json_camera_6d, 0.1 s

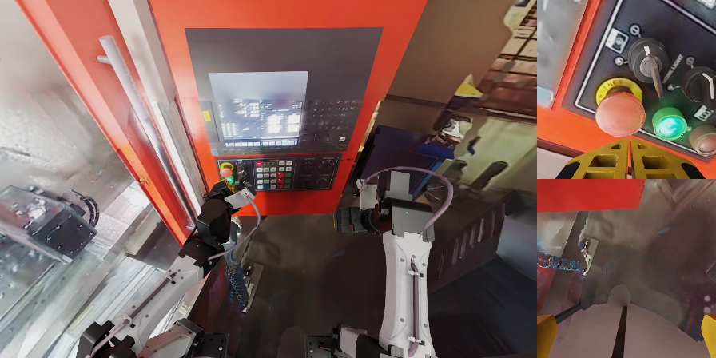R 257 120 652, 0 21 98, 100 -1 1, 94. L -134 13 713, -3 -73 68, 48 59 65, 0. Camera 1936, -1 -66 -75
{"right": {"position": [0.257, 0.120, 0.652], "rotation": [-0.013, -0.977, 0.214, 1.000, -0.012, 0.006], "gripper": 0.094}, "left": {"position": [-0.134, 0.013, 0.713], "rotation": [0.879, -0.344, -0.330, 0.476, 0.591, 0.652], "gripper": 0.000}}

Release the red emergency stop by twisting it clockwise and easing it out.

{"right": {"position": [0.257, 0.120, 0.652], "rotation": [-0.013, -0.977, 0.213, 1.000, -0.012, 0.006], "gripper": 0.094}, "left": {"position": [-0.136, 0.004, 0.707], "rotation": [0.871, -0.356, -0.338, 0.489, 0.577, 0.654], "gripper": 0.000}}
